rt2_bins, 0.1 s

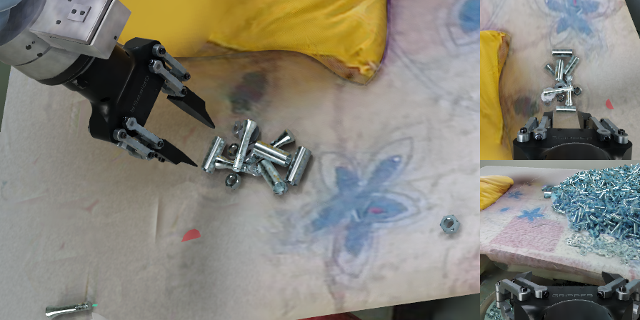R 297 -330 111, 78 23 -58, 26 -96 -3, 103. L 555 264 33, 0 0 -100, -91 42 0, 38. Camera 109 -233 710, 46 49 -74, 4 -84 -54

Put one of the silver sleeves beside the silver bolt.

0 128 128 128 128 128 128 0 128 128 125 128 128 128 161
